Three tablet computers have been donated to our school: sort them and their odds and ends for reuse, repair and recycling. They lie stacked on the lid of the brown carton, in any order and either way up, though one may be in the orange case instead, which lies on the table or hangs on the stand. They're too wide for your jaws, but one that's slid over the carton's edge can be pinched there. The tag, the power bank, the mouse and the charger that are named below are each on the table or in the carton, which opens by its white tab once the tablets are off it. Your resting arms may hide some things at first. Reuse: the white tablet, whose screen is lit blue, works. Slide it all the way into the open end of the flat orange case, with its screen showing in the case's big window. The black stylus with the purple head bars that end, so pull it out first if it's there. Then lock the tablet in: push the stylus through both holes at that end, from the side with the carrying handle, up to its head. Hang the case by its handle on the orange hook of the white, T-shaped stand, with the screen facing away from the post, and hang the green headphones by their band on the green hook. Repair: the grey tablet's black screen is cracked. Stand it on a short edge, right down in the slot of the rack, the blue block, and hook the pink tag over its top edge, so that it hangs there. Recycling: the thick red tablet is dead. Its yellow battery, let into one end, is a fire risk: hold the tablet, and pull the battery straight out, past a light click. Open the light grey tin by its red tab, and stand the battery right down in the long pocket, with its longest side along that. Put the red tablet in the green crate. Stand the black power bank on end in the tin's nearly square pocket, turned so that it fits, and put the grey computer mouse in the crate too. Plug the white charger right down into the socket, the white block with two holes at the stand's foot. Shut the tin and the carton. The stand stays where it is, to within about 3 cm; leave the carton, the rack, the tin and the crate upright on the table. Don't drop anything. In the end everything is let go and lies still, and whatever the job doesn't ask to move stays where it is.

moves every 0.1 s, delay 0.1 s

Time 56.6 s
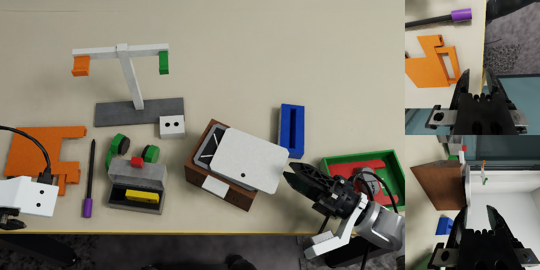C563 R536641308416499554500400499040e570626245 L420658291513599499502499400033e421597249

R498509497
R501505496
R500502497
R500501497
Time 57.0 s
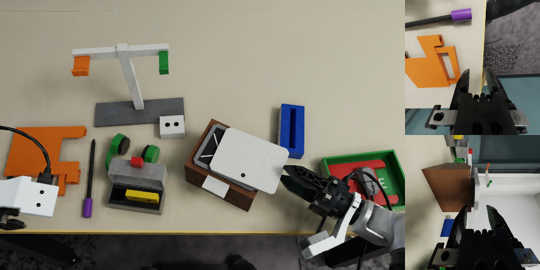C563 R536644307415501553499400500040e569626247 L420658291513599499502499400033e421597249

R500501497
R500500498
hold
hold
